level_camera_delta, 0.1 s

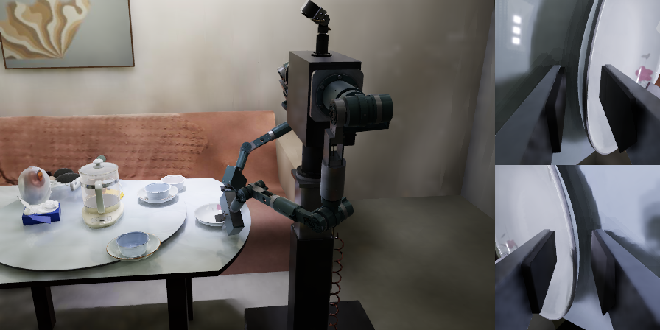R -91 848 1818, -30 73 -61, 32 68 66, 24. L -93 851 1647, -28 72 63, -25 -69 68, 23. Base. Head -10 55. Camera 852, 0 34 94, 100 0 0

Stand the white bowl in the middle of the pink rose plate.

R499493504500500501499 L500492494500500500499 B500500500 E500500
